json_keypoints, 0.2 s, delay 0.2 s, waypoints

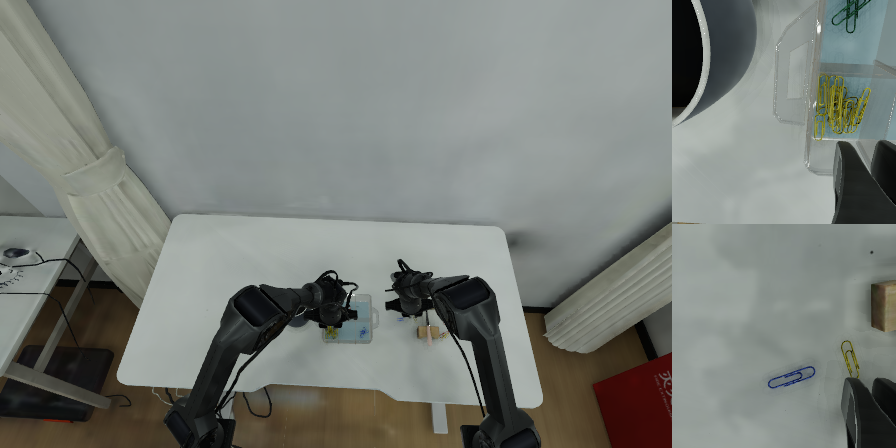R 353 -191 45, 4 -21 -98, -1 -98 21, 10. L 298 50 77, -1 1 -100, 6 -100 -1, 15. Camera -84 10 1135, 57 3 -82, 4 -100 -1
{"right": {"points": [348.4, -166.7, 162.4, 353.4, -176.9, 42.0, 353.0, -205.9, 48.1]}, "left": {"points": [299.0, 48.6, 196.7, 299.2, 32.3, 76.5, 297.2, 67.2, 76.9]}}

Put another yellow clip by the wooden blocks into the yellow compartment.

{"right": {"points": [360.9, -193.5, 197.1, 351.5, -170.1, 77.2, 366.2, -217.9, 77.1]}, "left": {"points": [273.6, 159.2, 228.0, 273.2, 134.6, 107.4, 270.0, 188.6, 108.6]}}
